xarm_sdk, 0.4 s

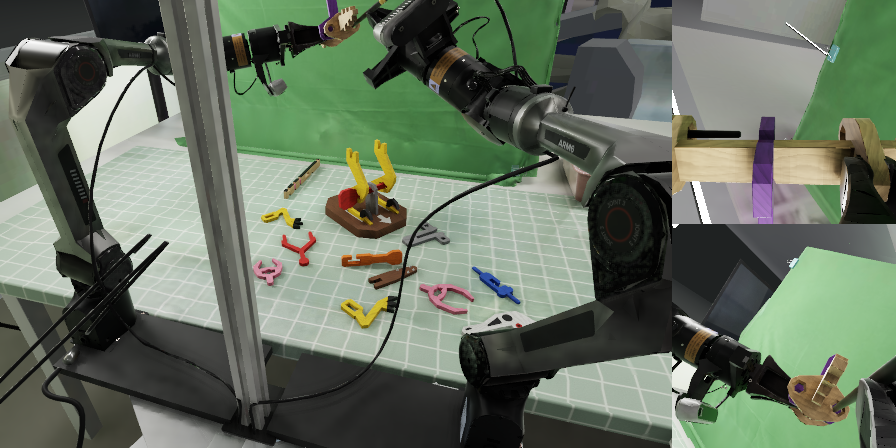R 244 -71 453, 55 77 31, 53 -62 58, 5. L 404 67 400, 49 -86 11, 85 45 -28, 8. Camera -390 -207 531, 81 25 -54, 29 -96 0
right.set_servo_cartesian([244.2, -71.0, 453.3, 61.4, -48.9, 166.8])
right.set_gripper_position(41)
left.set_servo_cartesian([403.9, 66.7, 400.3, -68.2, 72.4, -129.3])
left.set_gripper_position(69)

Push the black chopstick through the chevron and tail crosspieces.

right.set_servo_cartesian([254.2, -65.9, 453.9, 60.9, -48.5, 166.9])
right.set_gripper_position(0)
left.set_servo_cartesian([403.8, 66.6, 400.1, -68.3, 72.4, -129.4])
left.set_gripper_position(0)
